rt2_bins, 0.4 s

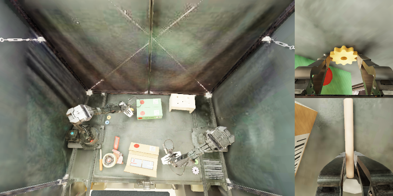R -127 -159 16, 26 16 -95, 33 -94 -7, 13. L 249 165 13, 32 -34 -88, 74 68 1, 51. Camera -175 8 1137, 44 0 -90, 2 -100 1

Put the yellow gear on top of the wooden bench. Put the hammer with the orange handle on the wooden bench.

0 127 128 137 128 128 128 255 127 129 138 128 128 129 116
